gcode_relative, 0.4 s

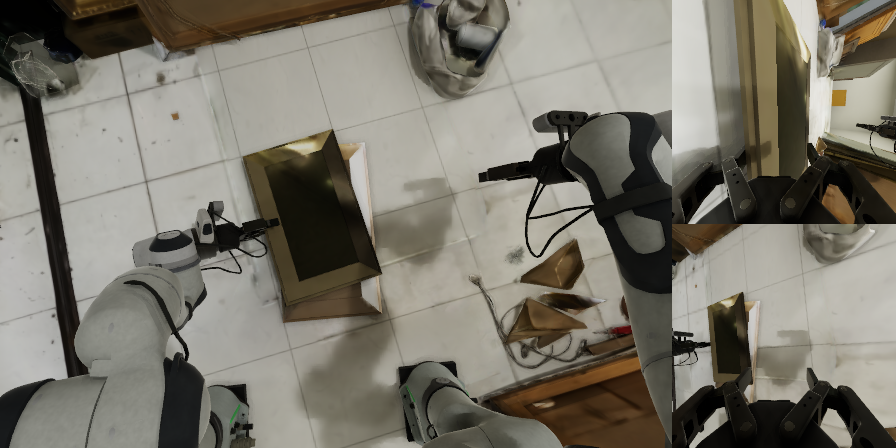R 541 -456 274, 12 37 -92, 8 -93 -36, 88. L 511 97 55, 19 -87 -45, 10 -44 89, 88. Camera 380 -66 963, 13 -2 -99, -10 -99 1

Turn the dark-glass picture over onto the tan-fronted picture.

T1 G91 G1 X-0.7 Y-8.8 Z-4.6 A-0.3 B-0.1 C-0.1 S87.8
T2 G91 G1 X-0.2 Y0.0 Z0.1
